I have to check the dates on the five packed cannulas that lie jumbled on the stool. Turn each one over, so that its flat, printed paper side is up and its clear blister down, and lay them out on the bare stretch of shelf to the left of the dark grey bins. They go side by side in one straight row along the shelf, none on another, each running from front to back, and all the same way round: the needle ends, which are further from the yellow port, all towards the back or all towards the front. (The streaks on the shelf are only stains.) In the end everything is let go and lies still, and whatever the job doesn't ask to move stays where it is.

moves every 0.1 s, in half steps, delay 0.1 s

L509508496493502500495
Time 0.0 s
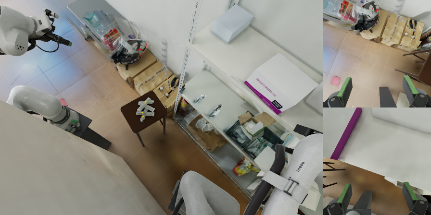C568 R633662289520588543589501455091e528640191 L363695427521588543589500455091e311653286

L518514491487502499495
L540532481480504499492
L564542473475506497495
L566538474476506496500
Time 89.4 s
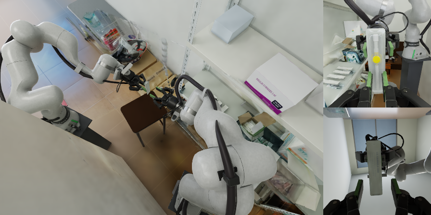C568 R484732369420514558441498419055e546630259 L476740376581499441441499419020e326677417

R499498503
hold
hold
hold
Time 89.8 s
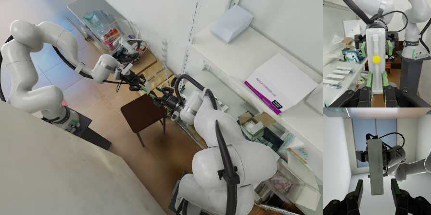C568 R484732370420514558441498419055e547630259 L476740375581500441441499419020e327676417

hold
R477500520503500501500
R454498539507500503500
R457500537
R452506543 Le487526509
R451514546 Le483532511
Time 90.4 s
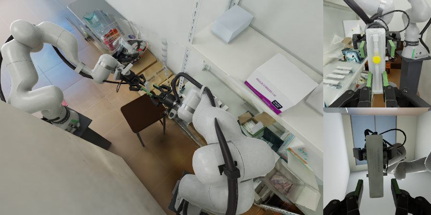C568 R479730373419510557442499418055e547631263 L476740375581500441441499419020e327676417

R463512538
R473512529
R488510518
R498508511 L499494503e479538511
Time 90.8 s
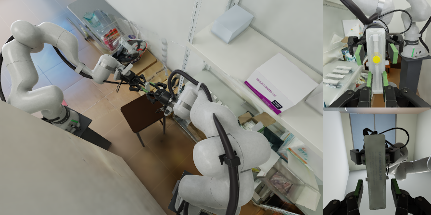C568 R474731377418509557443499418055e548634268 L476741375580501441441500420020e326678417

R500506507 L499494503e481530507
R500506504 L497496502
R499504503 L496498498
L497502495
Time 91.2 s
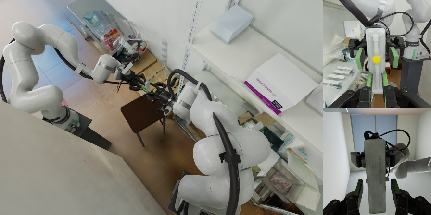C568 R474732378419510558442499419055e548634269 L476740376581499441441499419020e324682419

R501500502500502500460 L498502497
R501500502500500500460
R500500500500500500460
R502500499500500500460 Le492514503
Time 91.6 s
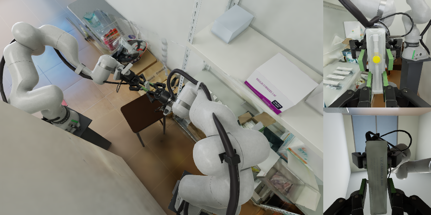C568 R473732378420511558441499419037e548634269 L476740376581499441441499419020e323683419

R502500499500500500468 Le491520504
R501500502501500502470
R500498500501500502470 L499502498500500500528
R502498499501500502470 L499502498500500500528
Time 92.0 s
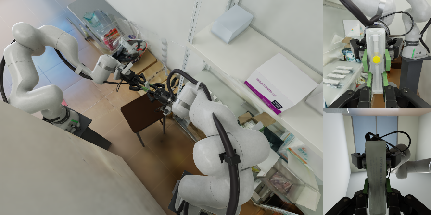C568 R473732378420511558441500419031e548634269 L476740376581501441441499419020e323684419

L499500498500500500528e487528506
R501496502 L498500501497498499518e486528504
R507498496 L495496508497498499509
R515498490 L490496511
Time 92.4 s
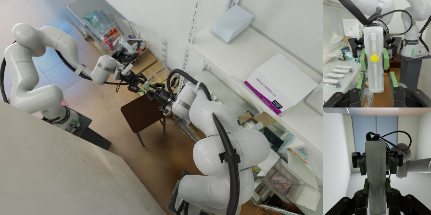C568 R473732378420511558441500419031e548634269 L476741375581501441441499419048e322686419

R536508479498494489490 L477498520e471506495
R555518464495488477490 L467498526e462494489
R574532452494482466490 L454498532
R587538446492480458490 L446496535
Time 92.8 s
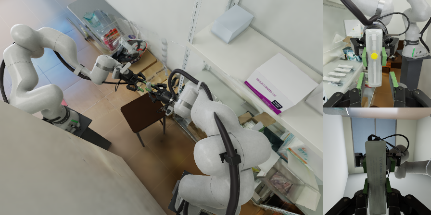C568 R477734377419515556444503417031e549634268 L473741378581501442442499419048e318688419

R573528451492482465490 L452496526
R572532453492482465490 L455498522
R572540453493480464490 L455504519
R564538459493484467490 L463508512502506503500
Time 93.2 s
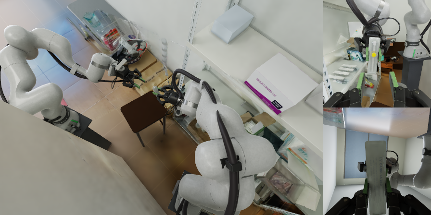C568 R488740373418530548454512412031e549632265 L467739384583498444444499417048e310688417

R570542462494482466490 L468510509502506503500
R574548464496480464490 L472510504502508503500
R565540468497482469490 L477510501502508503500
R572542475497482469490 L483510499503508505500
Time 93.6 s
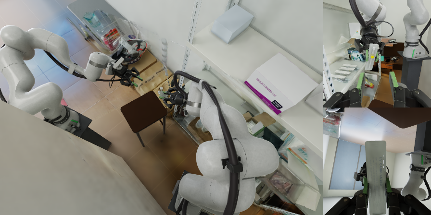C568 R497747369420544540465520408031e550632264 L464739386583498444444499417048e307687415

R574548478497480466490 L487510499503506505500
R566542484497482469490 L489508498503506505500
R567546493498482468490 L489508498502506503500
R571552499500480467490 L489508498502506503500
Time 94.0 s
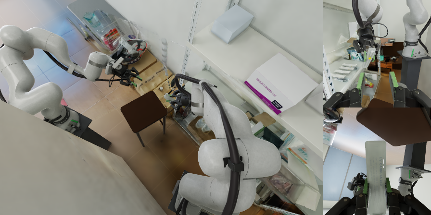C568 R507753367424556533478526406031e552632264 L463739386582498443443499418048e307686415

R562548500500482471490 L492508498502504503500
R566552507499480469490 L494508502
R573558510501478468490 L498504501
R564550511500480471490
